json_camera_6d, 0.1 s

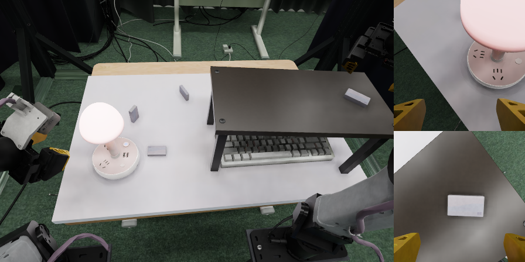R 353 -110 469, 13 35 93, 80 52 -31, 73. L -298 30 483, 26 -9 96, 82 55 -17, 60. Camera 558, 6 -60 -79
{"right": {"position": [0.353, -0.110, 0.469], "rotation": [0.589, -0.778, 0.217, 0.798, 0.519, -0.306], "gripper": 0.073}, "left": {"position": [-0.298, 0.030, 0.483], "rotation": [0.513, -0.831, -0.216, 0.818, 0.549, -0.172], "gripper": 0.060}}

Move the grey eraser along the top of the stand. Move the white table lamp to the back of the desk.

{"right": {"position": [0.357, -0.109, 0.470], "rotation": [0.605, -0.770, 0.201, 0.782, 0.527, -0.332], "gripper": 0.072}, "left": {"position": [-0.259, 0.057, 0.504], "rotation": [0.354, -0.764, -0.539, 0.779, 0.560, -0.282], "gripper": 0.060}}
